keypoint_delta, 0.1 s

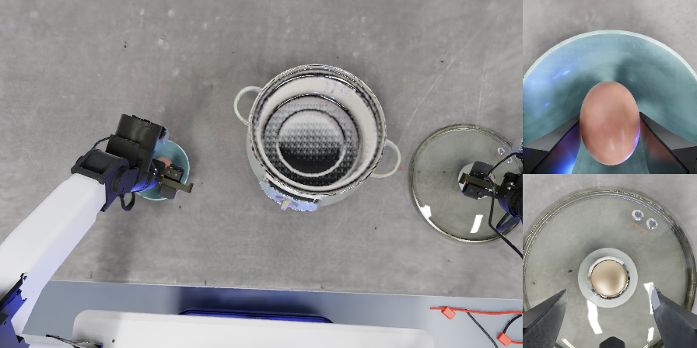R 415 725 126, 14 91 39, 94 0 -34, 66. L -191 794 156, 7 98 19, 94 0 -35, 43. Camera 826, 1 98 19, 100 -1 0

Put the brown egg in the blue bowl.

R500500500495500501504500498 L500504500515500496486500505
